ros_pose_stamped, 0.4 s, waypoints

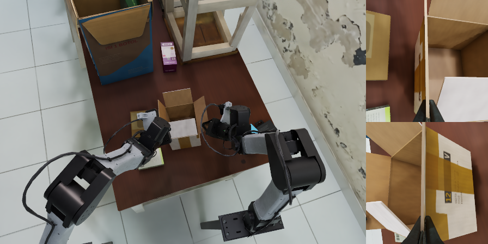R 372 -237 187, 58 44 -69, -14 -78 -61, 2. L 380 -70 171, 54 -38 -75, -3 -90 44, 2. Camera 37 4 1103, 36 -16 -92, -19 -98 9
right_pose: {position: {x: 0.3723, y: -0.2375, z: 0.1871}, orientation: {x: -0.904, y: 0.164, z: -0.265, w: 0.292}}
right_gripper: {position: 0.0022}
left_pose: {position: {x: 0.3798, y: -0.0700, z: 0.1713}, orientation: {x: 0.934, y: 0.049, z: 0.278, w: 0.219}}
left_gripper: {position: 0.0021}

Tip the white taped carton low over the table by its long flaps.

right_pose: {position: {x: 0.3916, y: -0.2519, z: 0.1851}, orientation: {x: -0.901, y: 0.133, z: -0.331, w: 0.245}}
right_gripper: {position: 0.0000}
left_pose: {position: {x: 0.4040, y: -0.0762, z: 0.1857}, orientation: {x: 0.910, y: 0.065, z: 0.314, w: 0.261}}
left_gripper: {position: 0.0000}
